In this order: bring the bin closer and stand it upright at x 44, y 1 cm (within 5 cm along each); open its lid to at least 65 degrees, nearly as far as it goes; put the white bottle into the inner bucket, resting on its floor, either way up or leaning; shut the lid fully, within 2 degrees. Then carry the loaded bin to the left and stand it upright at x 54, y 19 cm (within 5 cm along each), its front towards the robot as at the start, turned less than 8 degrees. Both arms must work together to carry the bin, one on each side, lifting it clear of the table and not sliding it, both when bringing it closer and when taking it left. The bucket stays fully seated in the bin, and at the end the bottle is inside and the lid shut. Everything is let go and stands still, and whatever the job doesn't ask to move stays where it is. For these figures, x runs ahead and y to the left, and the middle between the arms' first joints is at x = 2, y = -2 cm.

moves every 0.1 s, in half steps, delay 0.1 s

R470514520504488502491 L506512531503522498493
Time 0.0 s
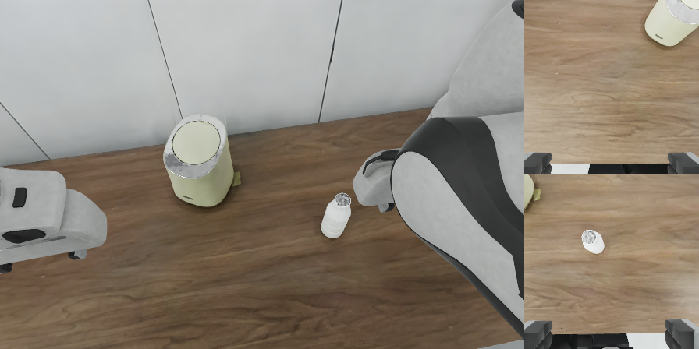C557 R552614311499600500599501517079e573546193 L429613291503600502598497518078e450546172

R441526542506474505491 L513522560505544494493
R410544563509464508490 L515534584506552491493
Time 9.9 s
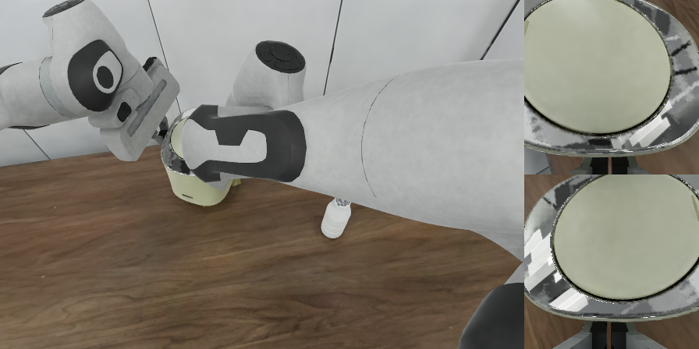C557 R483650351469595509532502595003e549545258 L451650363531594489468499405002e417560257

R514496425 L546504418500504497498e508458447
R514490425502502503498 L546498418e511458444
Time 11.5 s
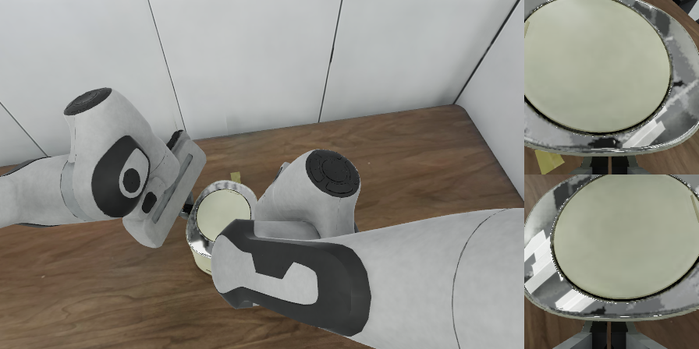C557 R496659317469594511535500594003e558538237 L465659330532594489466501406002e419548238

R497500502 L499500498
R504498499 L491500502
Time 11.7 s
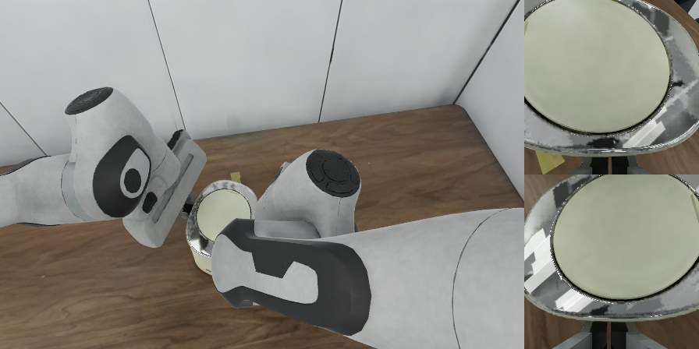C557 R496659317468594511535500594003e558538237 L465659330532594489465501406002e419548238

R510498497 L485498506e472512503
R511498494 L488500504e475510504
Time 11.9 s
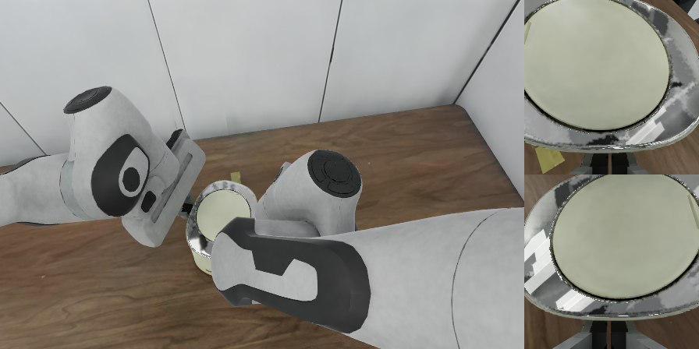C557 R497659317468594512535500594003e559538237 L463658330532594489465501406002e417548238

R504498495 L494502499
L500502497
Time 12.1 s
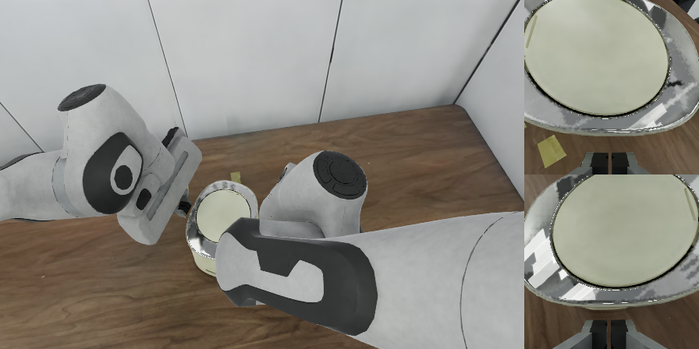C557 R498659316468594512535500594003e559538237 L462658330533594489466501406002e415549239

hold
hold
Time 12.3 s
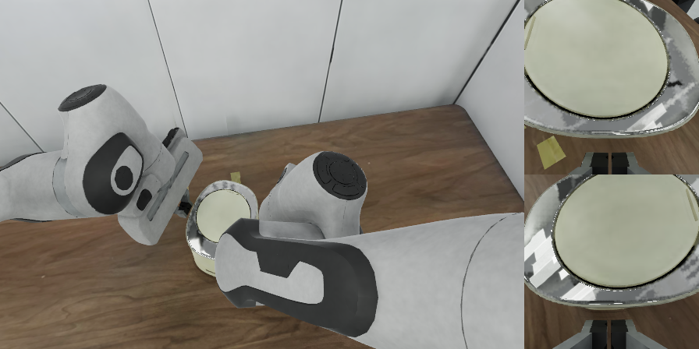C557 R498659316468594512535500594003e559538236 L463658330533594489465501406002e415549239

hold
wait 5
R506476501 L499478496
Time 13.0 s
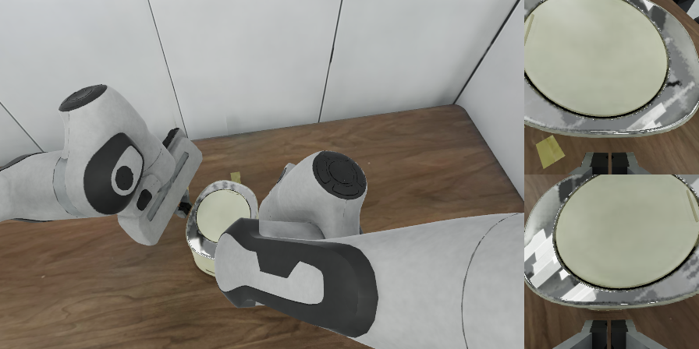C557 R498659316468594511535500594003e559538236 L463658330532594488465500406002e416549238

R512452499 L500456493
R526434501500514500514 L516434481
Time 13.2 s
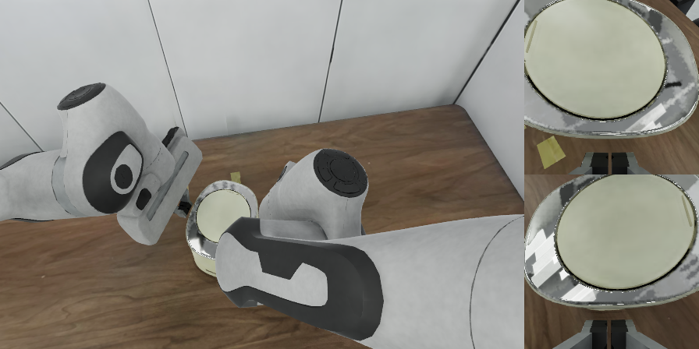C557 R498656316468594512535500594003e561538234 L463656330532594489466500406002e417548237

R537438502500528500505 L534430469e506480448
R540462507500536497507 L562458456e496490461
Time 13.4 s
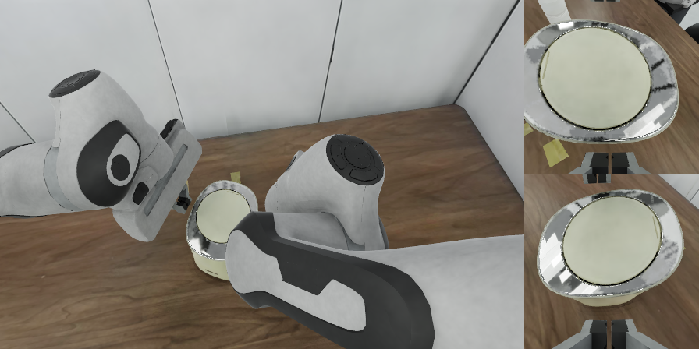C557 R502647317468594515545501590011e566538225 L467647327532594488465500406002e419545231

R540480510500540497500 L572486453
R538494514502544499514 L560518463
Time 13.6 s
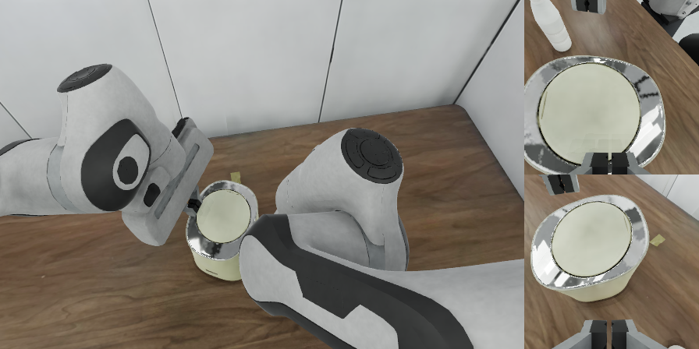C557 R506644318472594519558501582009e567538221 L474645322532594487465499406002e420544229

R538498514502548499508 L539528478
R537500512502548499512 L512524496
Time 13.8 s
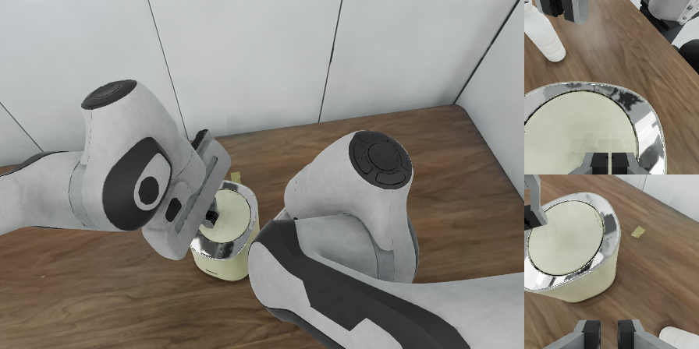C557 R510644319474594523568501573014e566538219 L478648319532594488465500406002e420544229

R536502515503546498508 L506518501
R536502515502546499512 L500514503
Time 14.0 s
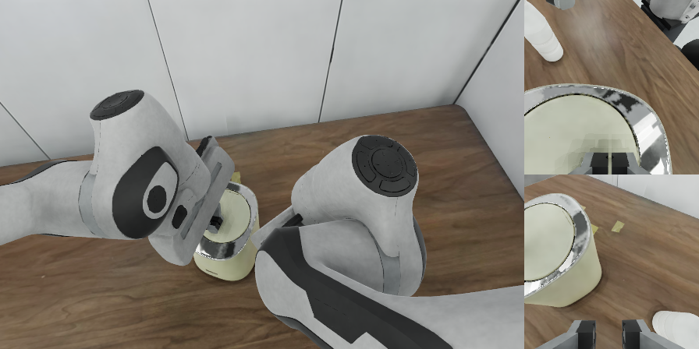C557 R514644321479594528581501559020e564539216 L479650319532594488465500406002e421544230

R538502514502548499508 L498516501
R538500514502548499512 L499516498
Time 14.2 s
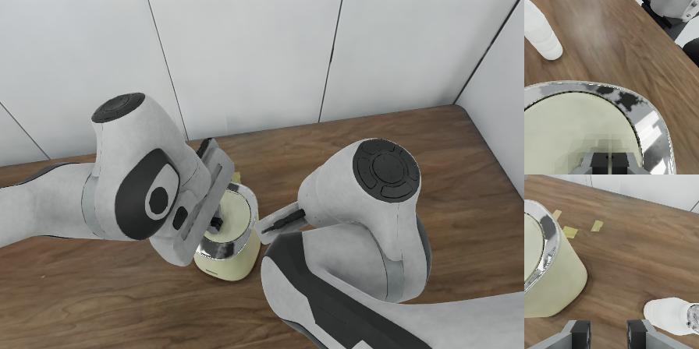C557 R518644322484594531590501544027e562539215 L479652319532594488465500406002e422544230

R537500512502546499508 L499516496
R535502514502546499512 L498514494
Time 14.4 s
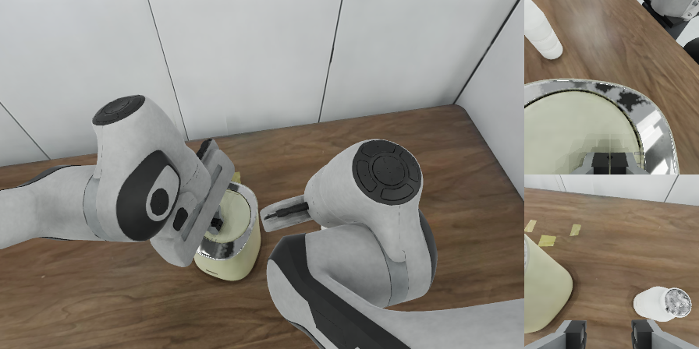C557 R523644324492594534598501522035e558540213 L479652319532594488465500406001e422544231

R536500515500548497508 L498514494
R536500515500548497512 L501490494
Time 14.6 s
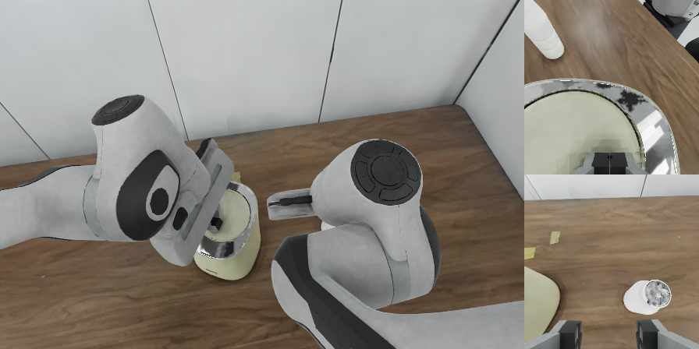C557 R527645326498594535600500504042e554540212 L479652320533594489466501406000e422544231

R535500516502548499508 L502466499
R535500516502546499512 L503438510
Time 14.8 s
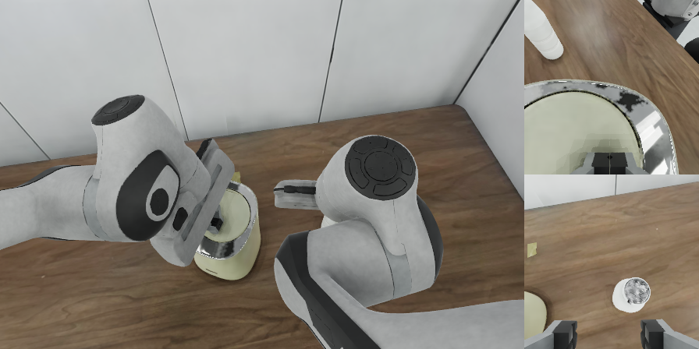C557 R531644327505593535599501485049e550541211 L479650319532594488465500406000e422544230

R535502514500546497508 L506426521
R520498510499526498505 L509430528
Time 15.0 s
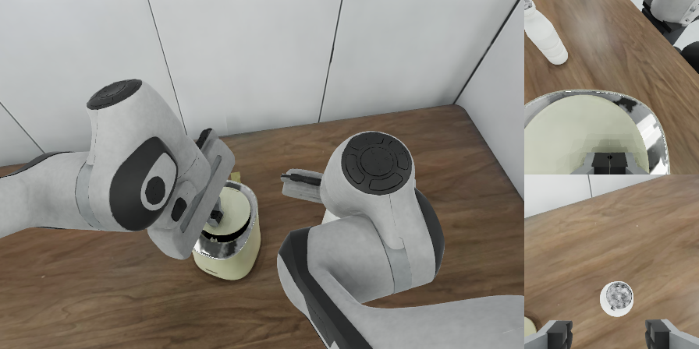C557 R534645328510593534596500472053e547542211 L480644321532594488465500406000e421543228

R502498503 L511438532e495504506
R494498499 L514450539e506502518
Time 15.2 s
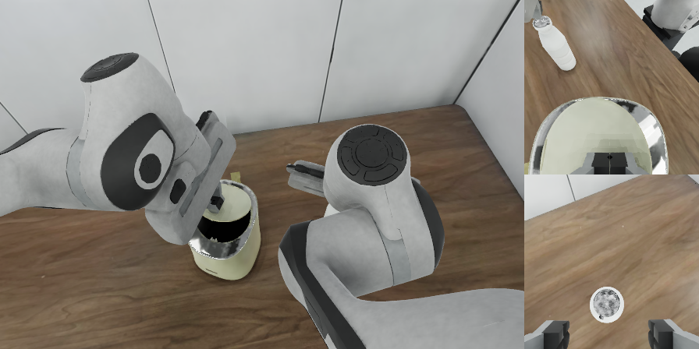C557 R536645329513593533594499465055e545542212 L481637324532594489465501406000e421543228

L512458543
L508466547
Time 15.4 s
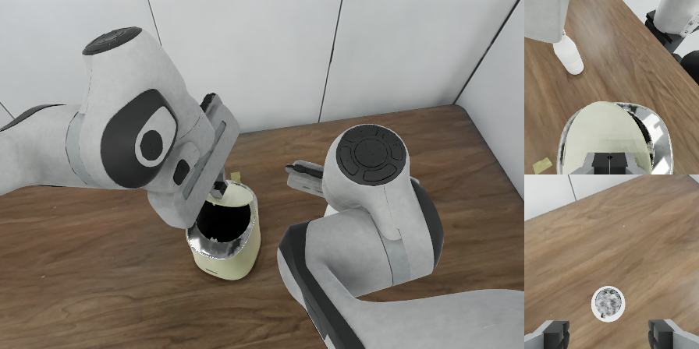C557 R536644329513593533594499465055e545542212 L483631329532594489465501406000e422544230

L503466550
L463478548
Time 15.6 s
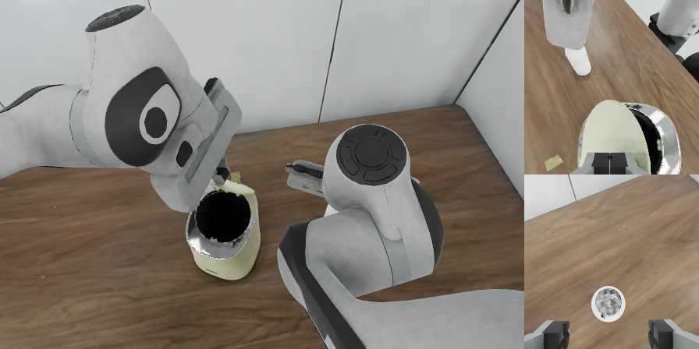C557 R536644329513593533594499466055e545542212 L483629333532594489466501406000e424544232

L424490545
L396498541
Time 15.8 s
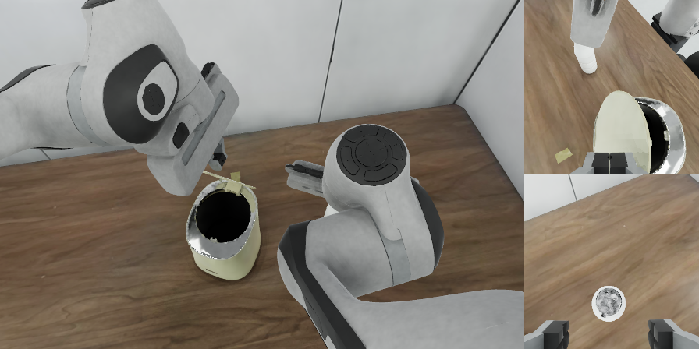C557 R536644329513593533594500466055e546542212 L476627339532594489466500406000e423545235

L403496538
L410496537
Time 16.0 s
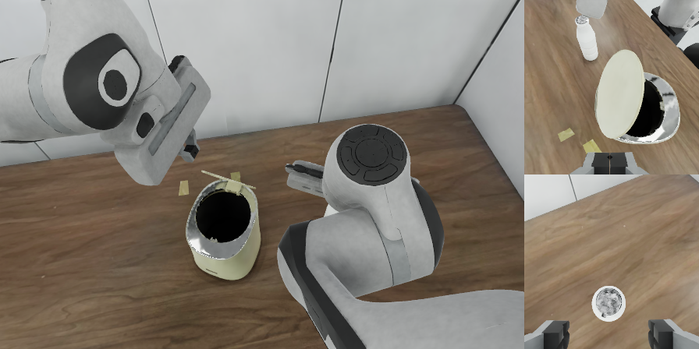C557 R536644329513593533594500466055e546542212 L467627342533594489466501406000e421546236

L409496538
L421498532
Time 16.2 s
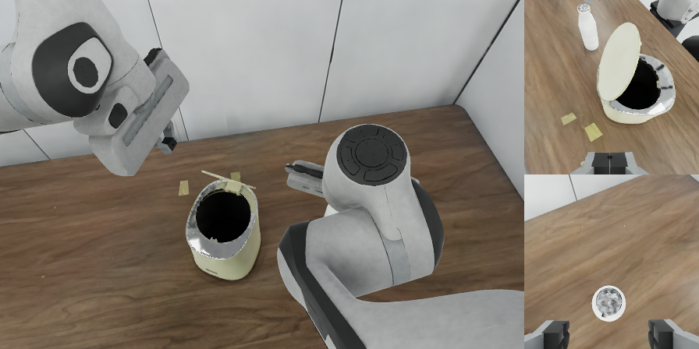C557 R536644329513594533594500466055e546542212 L455626347532594489466501406000e416548238

L433498528
L468498514e476516511
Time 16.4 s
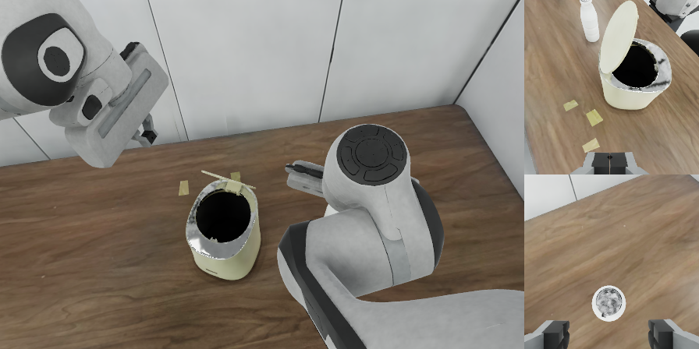C557 R536644329513594533594500466055e546542212 L448626349533594489466501406000e413550239

L492500506e485510506
L504502499
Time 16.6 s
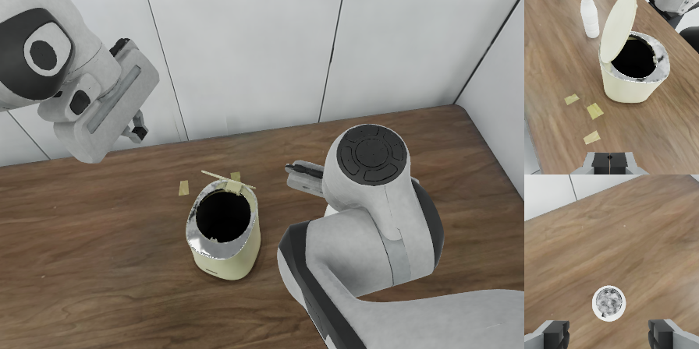C557 R536644329513594533594500466055e546542212 L447626350532594488465500406000e412551240

hold
hold
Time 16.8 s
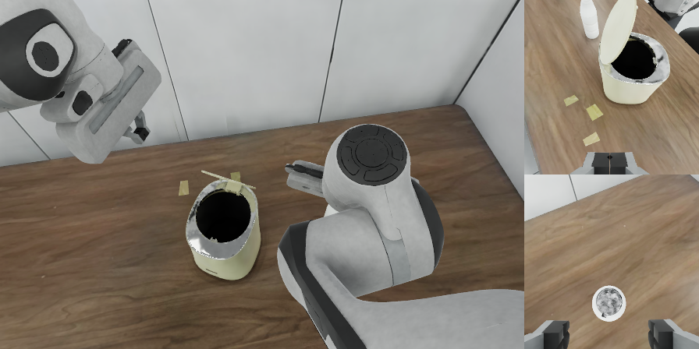C557 R535644329512593533594500466055e546542212 L448626350532594488465500406000e412551240

hold
hold
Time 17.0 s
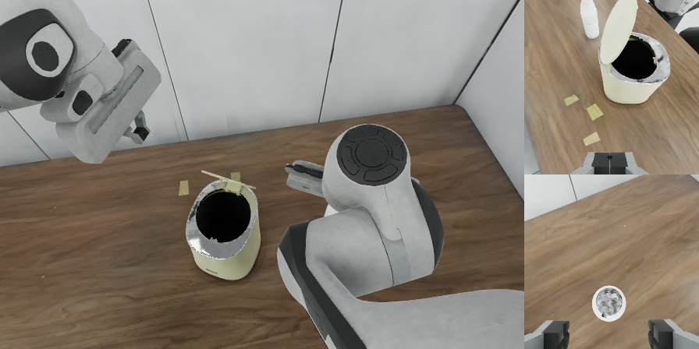C557 R535644329512593533594500466055e546542212 L447626350532594488465500406000e411551240

hold
hold
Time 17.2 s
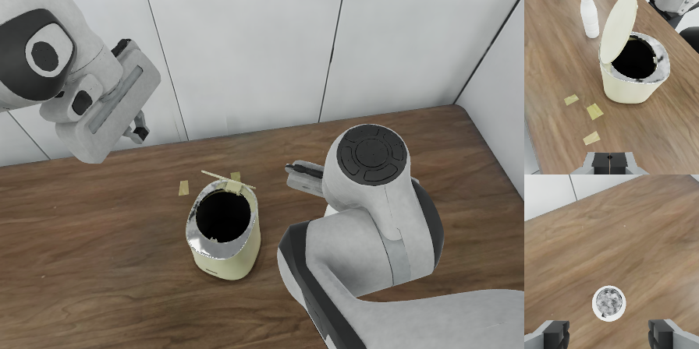C557 R535644329512593533594500466055e546542212 L447626350532594488465500406000e411551240

R504522509
R506542518
R510556523
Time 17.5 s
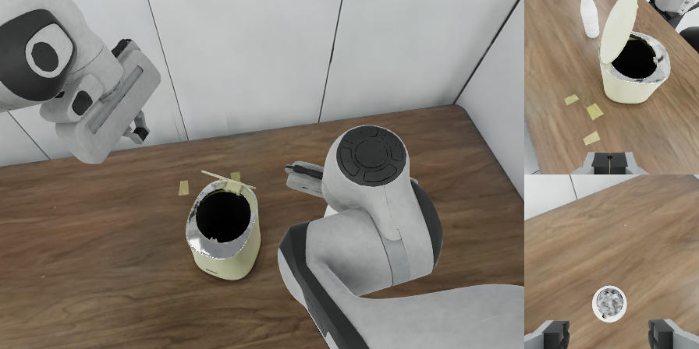C557 R536649330512594533594500466055e546541217 L447626350532594488465500406000e411551240

R508550521
R505540516
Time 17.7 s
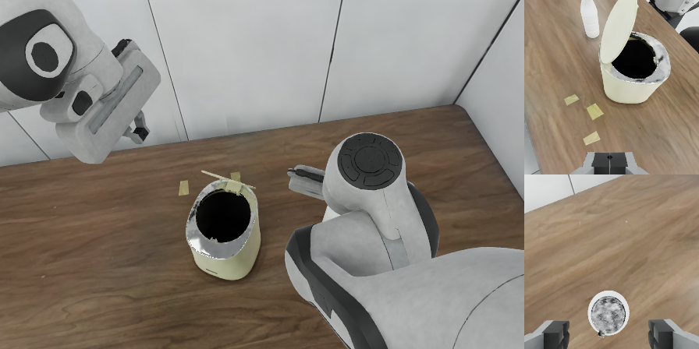C557 R537653332512594533594500466055e546540223 L447626350532594488465500406000e411552240

R502536516
R503520510
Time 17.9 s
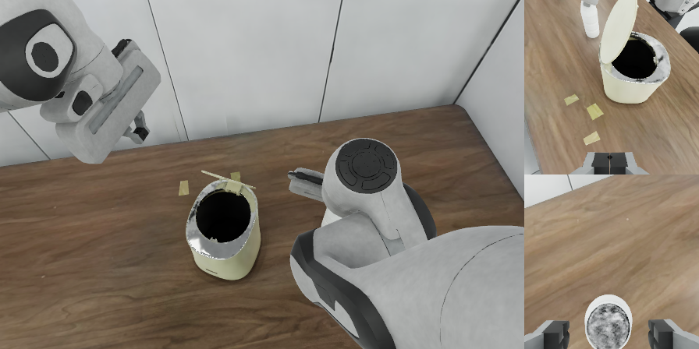C557 R537658334512594533594500466055e546540230 L447626350532594488465500406000e411552240

R501506504
hold
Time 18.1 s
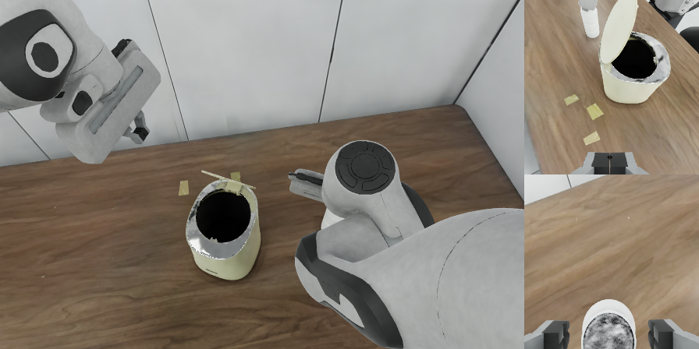C557 R538659335512594533594500466055e547540232 L447626350532594488465500406000e411552240

hold
hold
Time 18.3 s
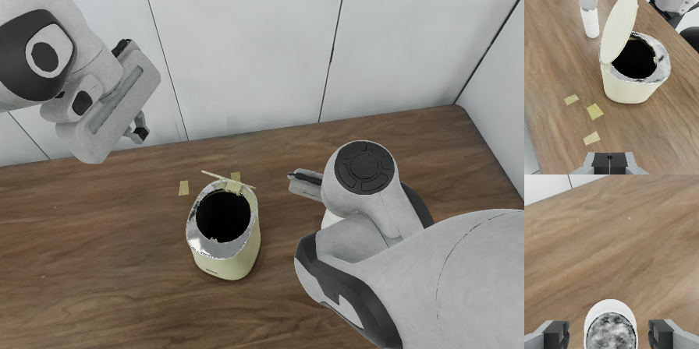C557 R537659335512594533594500466055e547540232 L447626350532594488465500406000e411552240

hold
R500500500502502499495
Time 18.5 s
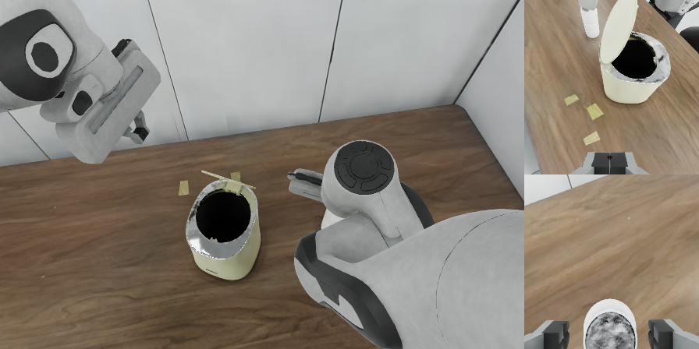C557 R537659334512594533594500466055e546540231 L447626350532594488465500406000e411552240

R500500500502500499495
R500500500500500500490
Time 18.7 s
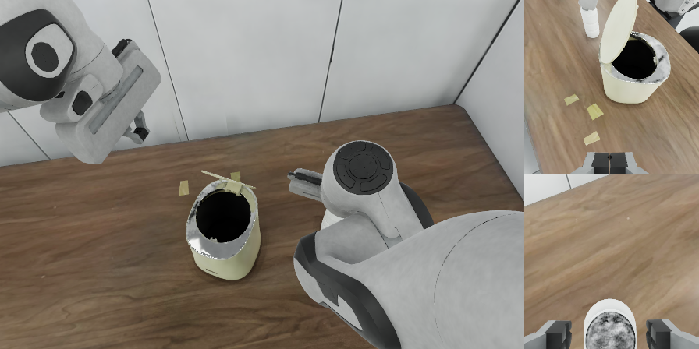C557 R537659334513593533594500465049e546540231 L447626350532594488465500406000e411552240

R503500500500500500490
R500500500500500500495
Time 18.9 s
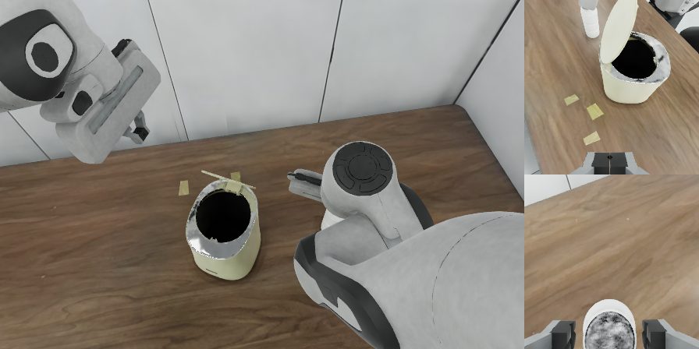C557 R538659334513593534594500465039e546540231 L447626350532594488465500406000e411552240

R497500500500500500490
R497476500500500500490
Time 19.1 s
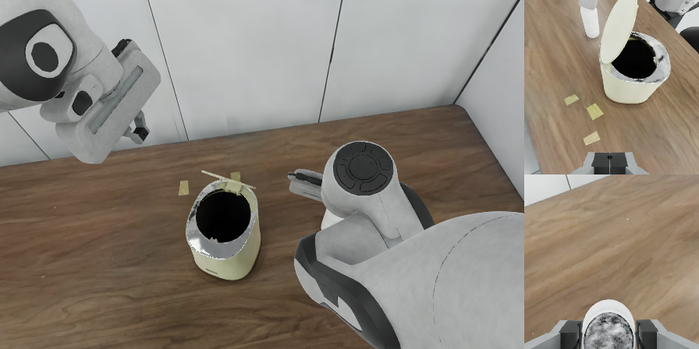C557 R537659334513593534594500466031e546540231 L447626350532594488465500406000e411552240

R500454500500500500490
R494416495502500499490
